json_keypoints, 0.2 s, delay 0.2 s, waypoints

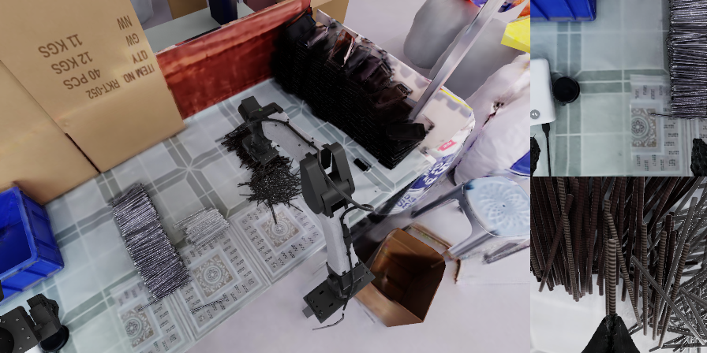R 460 -303 86, 20 0 -98, -97 -11 -20, 3. L 279 311 304, 49 -2 -87, -3 -100 1, 94. Camera 9 -16 861, 42 -30 -86, -57 -82 0
{"right": {"points": [436.4, -302.9, 203.3, 471.4, -301.7, 87.9, 448.9, -304.2, 83.4]}, "left": {"points": [220.1, 313.8, 409.1, 277.0, 254.4, 304.8, 280.5, 368.3, 304.1]}}

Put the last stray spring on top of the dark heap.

{"right": {"points": [451.8, -319.6, 196.0, 486.2, -316.3, 80.7, 466.8, -318.4, 76.5]}, "left": {"points": [220.0, 313.7, 409.2, 276.9, 254.3, 304.9, 280.4, 368.2, 304.2]}}
